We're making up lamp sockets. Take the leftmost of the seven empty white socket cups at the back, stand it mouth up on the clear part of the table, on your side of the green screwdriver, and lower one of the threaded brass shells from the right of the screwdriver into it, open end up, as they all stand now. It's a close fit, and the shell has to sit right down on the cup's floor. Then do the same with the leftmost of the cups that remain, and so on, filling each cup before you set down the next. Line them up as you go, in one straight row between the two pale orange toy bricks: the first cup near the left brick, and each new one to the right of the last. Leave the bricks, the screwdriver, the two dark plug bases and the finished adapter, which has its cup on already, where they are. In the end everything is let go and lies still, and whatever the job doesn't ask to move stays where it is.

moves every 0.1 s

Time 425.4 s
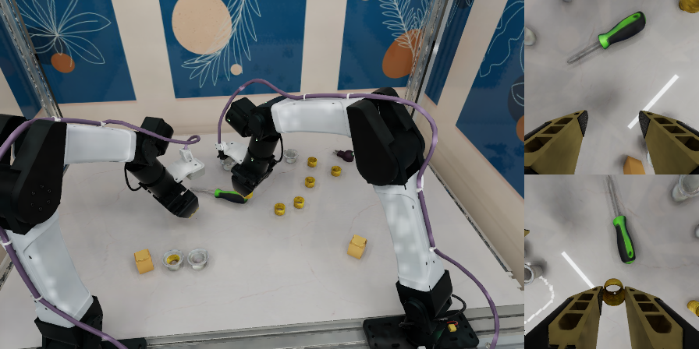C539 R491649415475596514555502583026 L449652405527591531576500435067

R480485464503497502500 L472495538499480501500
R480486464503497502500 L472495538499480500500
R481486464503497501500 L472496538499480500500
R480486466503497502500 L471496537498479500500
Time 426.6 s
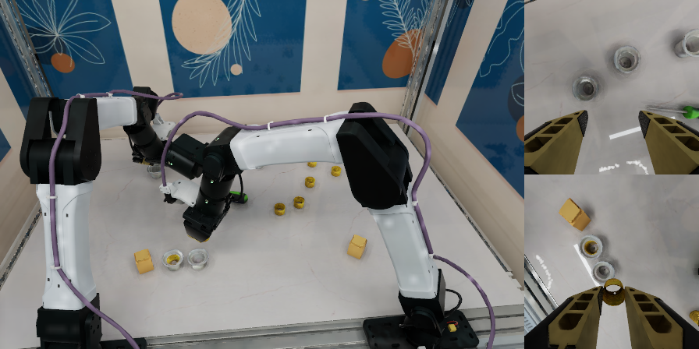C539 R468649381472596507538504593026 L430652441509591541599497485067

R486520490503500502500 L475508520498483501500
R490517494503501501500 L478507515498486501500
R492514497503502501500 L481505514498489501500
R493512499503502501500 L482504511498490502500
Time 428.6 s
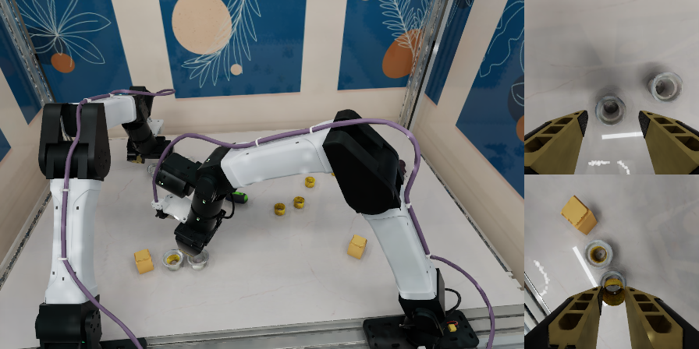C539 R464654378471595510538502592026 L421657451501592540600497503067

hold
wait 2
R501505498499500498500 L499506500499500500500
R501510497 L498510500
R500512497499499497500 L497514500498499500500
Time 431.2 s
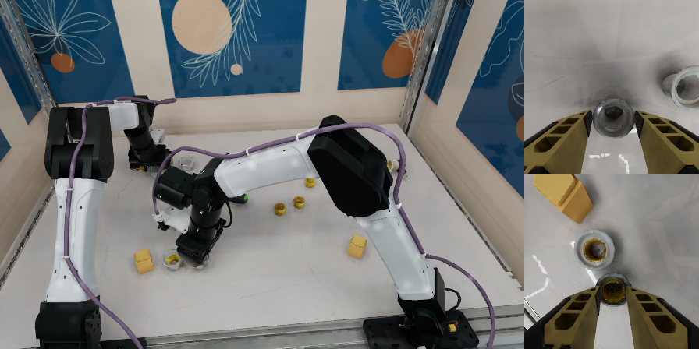C539 R465662377476597509538501592034 L420665450501594535600498504052

R499499500500499500505 L501501500500500500487
R501501498
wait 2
L501501500500500500506
R500494499500499501500 L501495501501500500500
R499489500500500502500 L500490502502500500500
R498476500501500505500 L500477504505500500500
R496463501502501507500 L500465505508500500500
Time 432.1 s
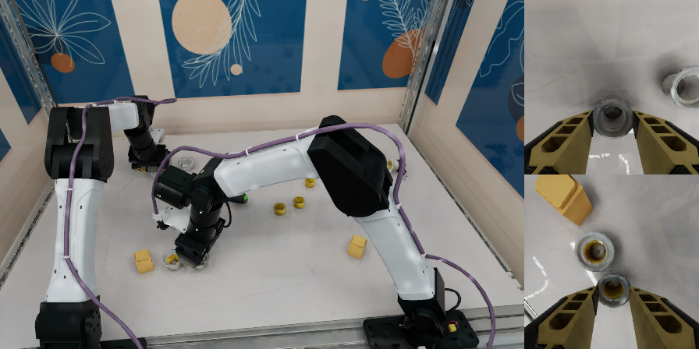C539 R465661377476597509538501592037 L420665450501594535600498504048

R501453508502503507500 L501453500508504500500
R505443515502506506500 L501441495508507500500
R514445526502508506500 L501438486508511500500
R524454534502510505500 L502443473506513500500
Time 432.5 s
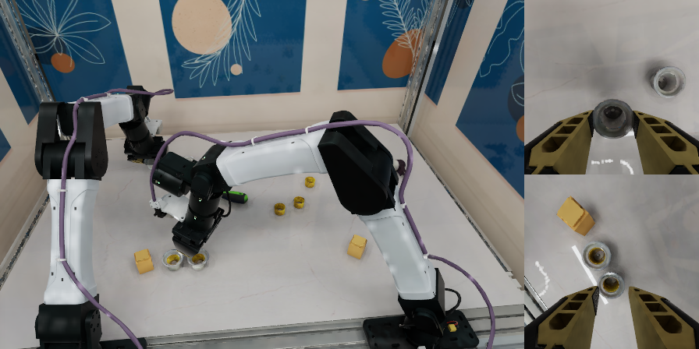C539 R465653380472595511541501591037 L420655448501592540600499500048

R534469540501511503504 L502457460503515499500
R538479539500510501500 L505467458502516498500
R539487534500509500500 L507474458503517498500
R538489532500507500500 L509476461505518497500
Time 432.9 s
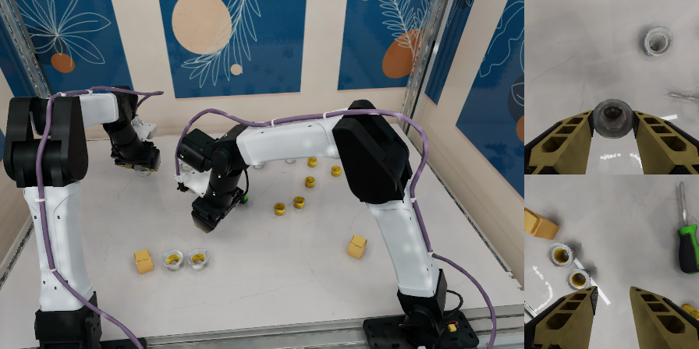C539 R475651393475596514552501585040 L419650432504593535599500488048

R536487532501507501500 L511476464507518497500
R534484533501507502500 L512476467508518497500
R533483533502507503505 L513477469509518497500
R532483533502506503505 L515479468509518497500
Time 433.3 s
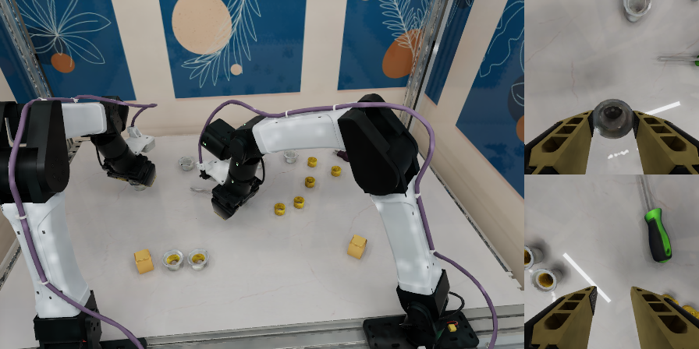C539 R485652404479596516560500580043 L420649418509594534597499475048

R532484533502506504500 L517480468508518497500
R531484533502506504500 L519481468508518497500
R530484533502506504500 L523482470508518496500
R528484533502506505500 L527483469508518496500
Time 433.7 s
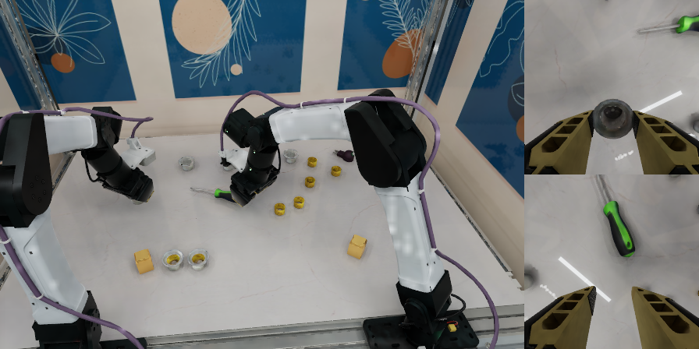C539 R496653415481596519568499574044 L422648405514593534593499463048

R527485533502505505500 L532484470507519496500
R526486534502505505500 L535485471507519496500
R525487535502505505500 L541486473506519496500
R523487537502505505500 L542487473506518496500
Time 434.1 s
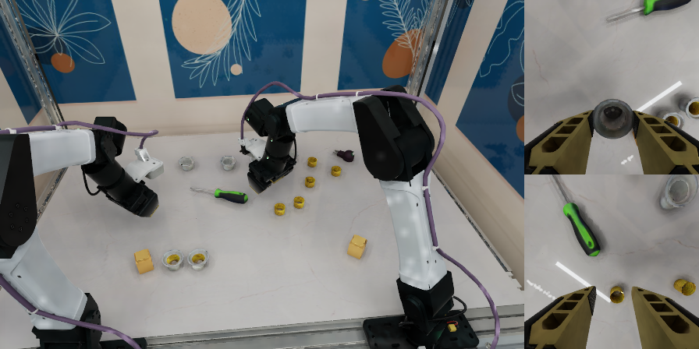C539 R506652426482596522574498567044 L430647394519592533586500450048

R522490537501506504500 L545488476505518496500
R523496536500506503500 L545488477505517495500
R526500533498506502500 L546489479504517495500
R528501531497505501500 L546490480504516495500
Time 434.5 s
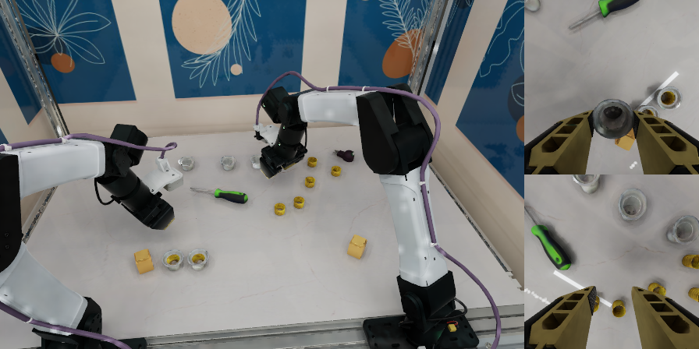C539 R514651438483595526580498560044 L442647387524592531577501436048

R529500531497506501500 L548490482504515495500
R529499530498506502500 L548490484504513495500
R529500529497506502500 L547490487504512495500
R529501528497506502500 L546490489504511496500
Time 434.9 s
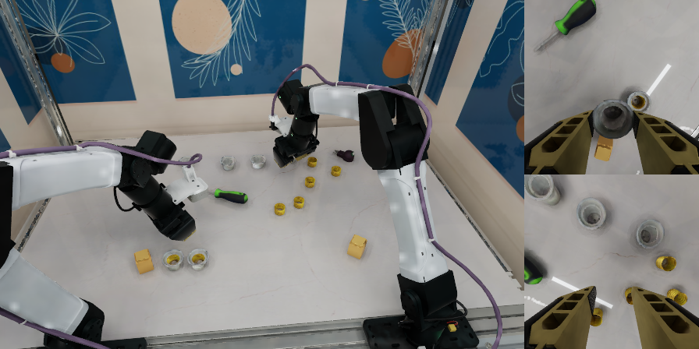C539 R523652450485595527585498553044 L456648381531592526565500424048

R528503529497506501500 L545492491504511496500
R529505528497506501500 L545495492504511497500
R527507525497505501500 L542501495503510497500
R525508521496504501500 L537504498503508497500
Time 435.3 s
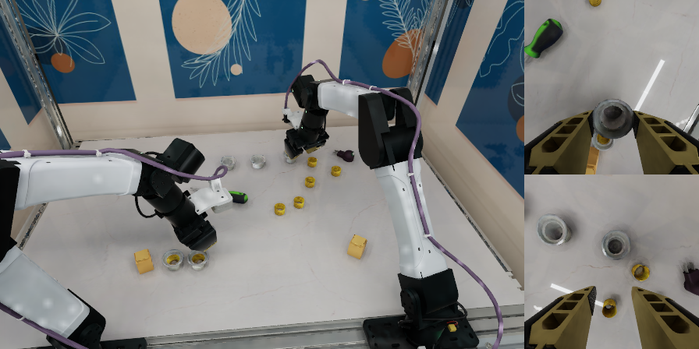C539 R532654461488595529589498545044 L468650376534591522554500416048

R521507516496504501500 L531502501504507497500
R517506512497503502500 L525502503504505496500
R514505508497502502500 L521502503504504496500
R512505506497501502500 L517504503503504497500
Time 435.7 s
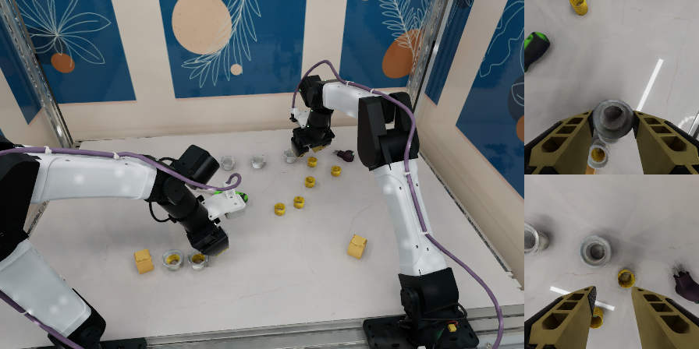C539 R536657465489595528591498542044 L474652377536591521550500413048

R510503506497501502500 L515504501502504497500
R509503504497501502500 L513503500502504497500
R507501501497500502500 L511500500502503497500
R507502501497500502500 L511500500502502498500
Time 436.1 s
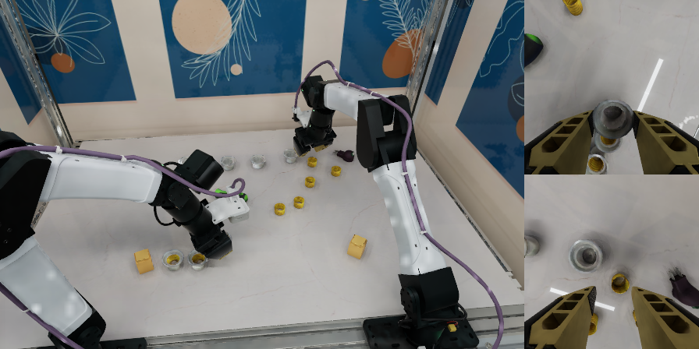C539 R538658468490595528592498540044 L476655377537591521548501412048

R508502502498499502500 L512501500502502498500
R509503504498499502500 L512503499502502498500
R508502502498499502500 L510502499501501498500
R506500501498499502500 L508499500
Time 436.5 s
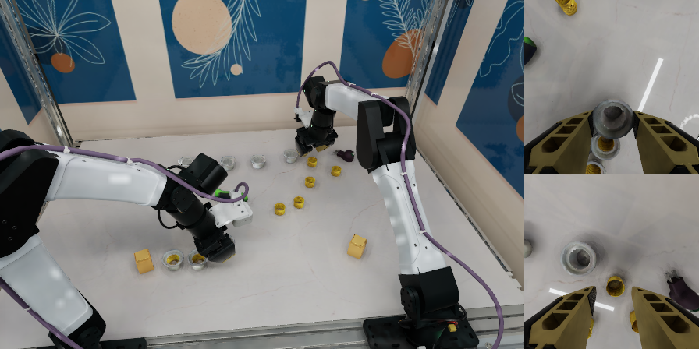C539 R540659469490595528592498540044 L477657376537591521547501412048

R504499499498499502500 L507496501502501497500
R503498498498499502500 L507496501502501497500
R503499498498499502500 L507496500
R503500498498499502500 L507495500
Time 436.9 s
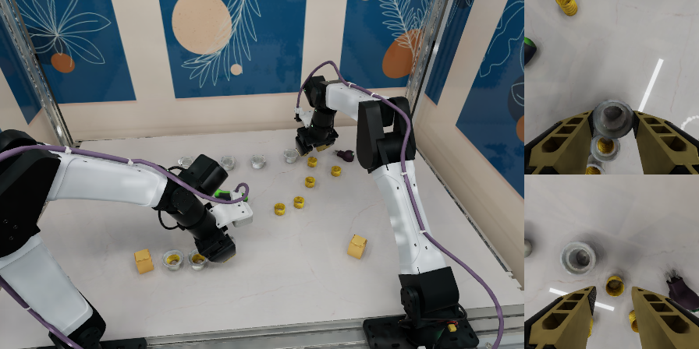C539 R540659469490595528592498540044 L478657376537590521547501412048

R503499498498499502500 L506495500
R502499499 L504495501
L502496501
L502496501
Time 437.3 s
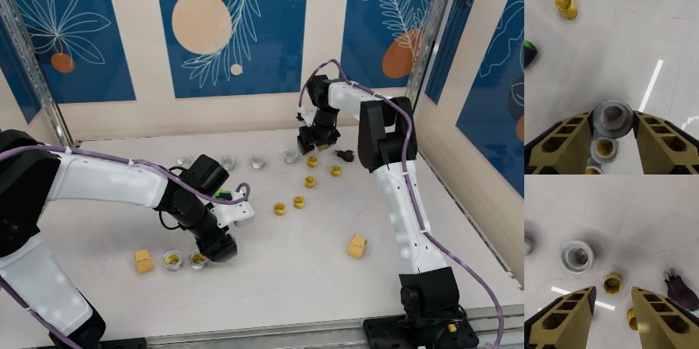C539 R541659469488596527591500541044 L478657376538590522547501412048

R499501499 L502496501
L501497501
L502497501
L501497501
L501497500
L501497500
L501497500
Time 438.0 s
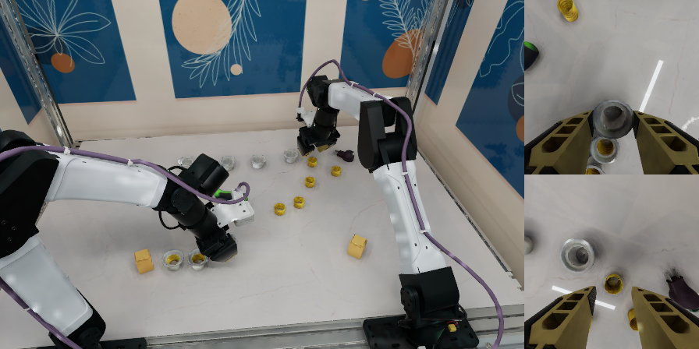C539 R541659469488596526591500541044 L478656377539590522547502412048

hold
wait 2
R500507499499500500500 L500507498497500502500
R500512498498500499500 L498513497496500503500
R500513498 L498514497496500503500
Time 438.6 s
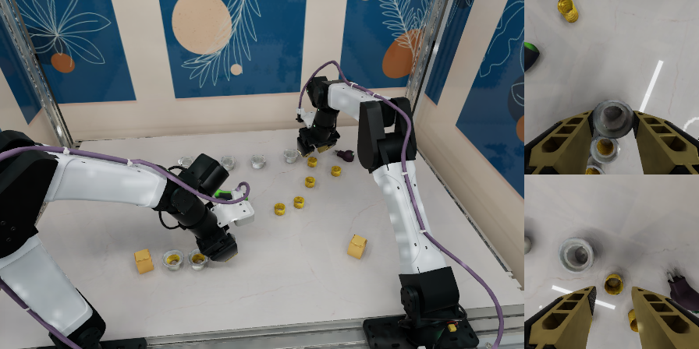C539 R541660469488596525591500541044 L478656376539590522547502412048

R501514498497500499500 L497518496494500504500
R501513498 L497519496494500505500
R500511498 L497520496494500505500
R500507498499500500500 L497516496495500504500
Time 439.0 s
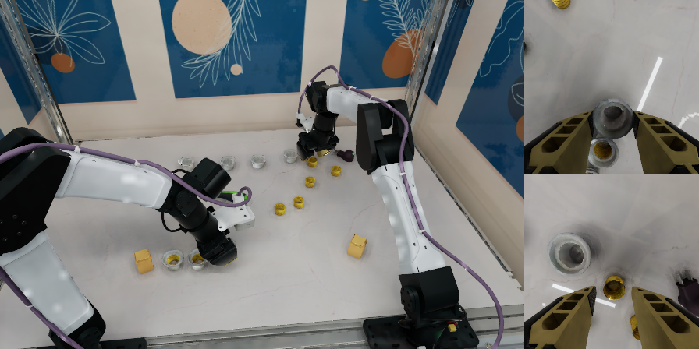C539 R541664468489597523591501541044 L478660376536591519547500412048

R501507498 L497514497495500504500
R501508498498500500500 L497515496495500504500
R501510498 L497516496495500504500
R501509498 L497515496495500504500
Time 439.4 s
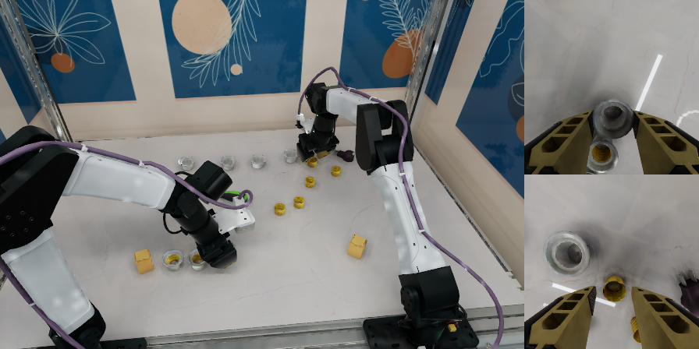C539 R541665468489597522591501541044 L477662375534592517547499412048

R500505498 L497513497496500503500
L498511497496500503500
L498510497497500503500
L498510498497500503500
L498509498497500502500
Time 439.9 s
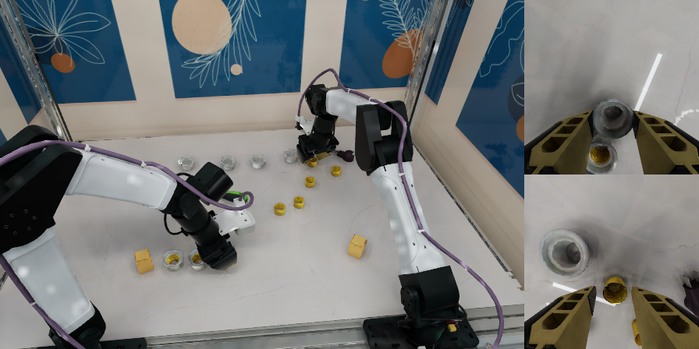C539 R541666468489597521591501541044 L477663375534593516547498412048

L498509498497500502500
L498507499498500502500
L499503499
hold
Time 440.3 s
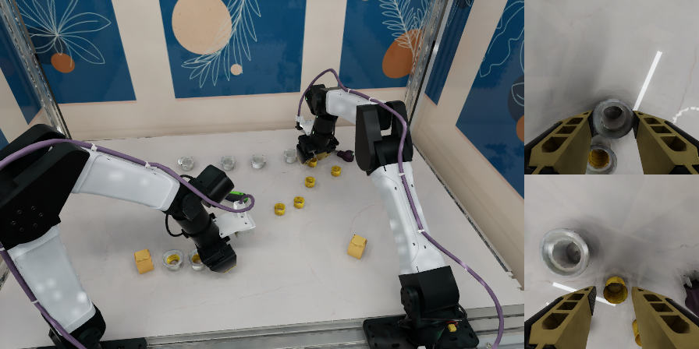C539 R541666468489597521591502541044 L477665374532594515547498412048

hold
hold
R500498502
R500498502
R500498502
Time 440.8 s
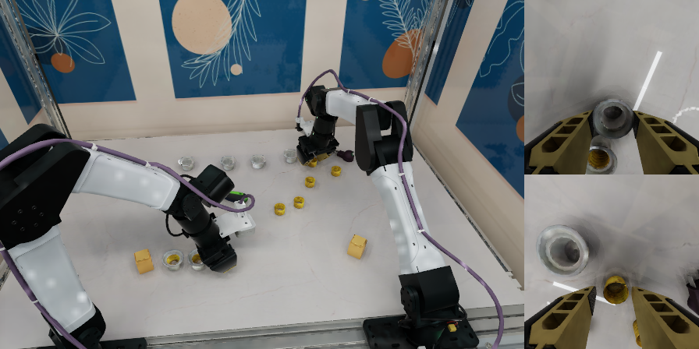C539 R541667467489597521591502541044 L477665374532594515547498412048

R500498502501501500478 L499501500499500500521
R500498502501501500478 L499501500499500500521
R500498502501500500488 L499500500499500500512
R500498502
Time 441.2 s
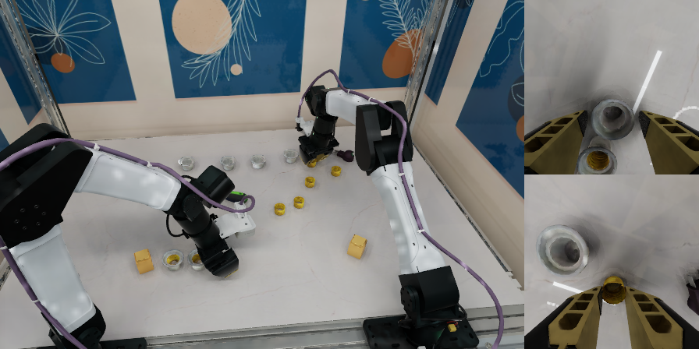C539 R541667467489597521591502541026 L477665374532594514547497412068

R500498502
R500498502
R500493503502501500506 L501494500501500499500
R500487503503501500500 L502489501503500498500
R499475505506500501500 L504477503505499496500
R499463507508500502500 L505466507507498494500
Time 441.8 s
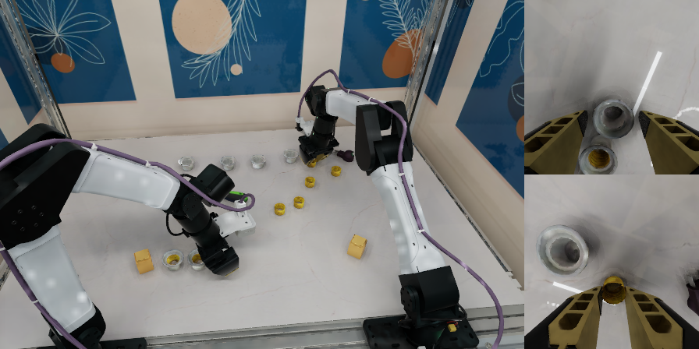C539 R541666467489597521591502541026 L477663375533593515547498412068

R496451504509498502500 L502458515507494494500
R494440501508496502500 L497458522505490496500
R488439491507494502500 L489471529502487498500
R482444479504492501500 L480483533500485500500
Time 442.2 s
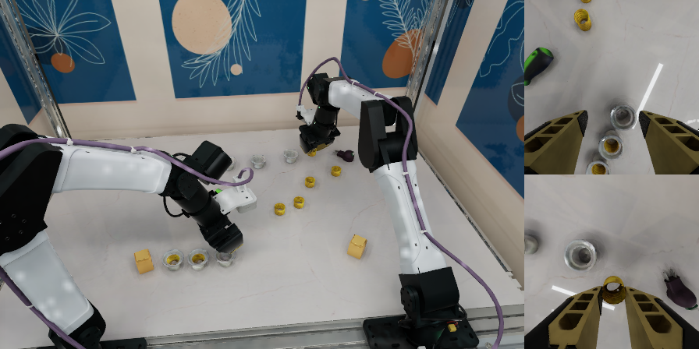C539 R540655469487595527591500542026 L479651382537590524553500415068

R478454467502491501500 L475493535499485501500
R473466457500490500500 L476500536498486502500
R471478453499489500500 L477503536498486502500
R470483458500489501500 L478503537498486502500
